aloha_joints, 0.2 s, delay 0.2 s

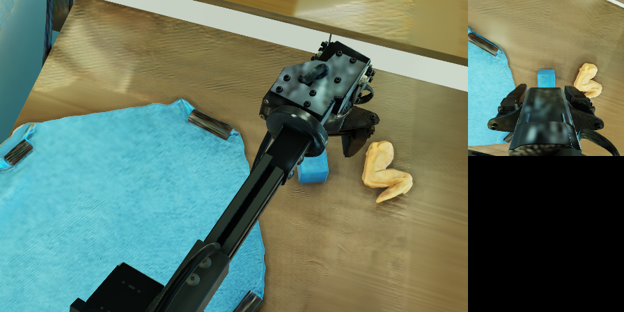R joints -11 29 -23 4 82 -35, 408 -76 72, 4 3 -100, 39 -92 -1, 51. Camera 99 -98 710, 38 14 -91, 34 -94 0
[-0.197, 0.502, -0.397, 0.063, 1.428, -0.615, 1.00]

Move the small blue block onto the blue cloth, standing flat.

[-0.185, 0.530, -0.393, 0.036, 1.424, -0.613, 1.00]
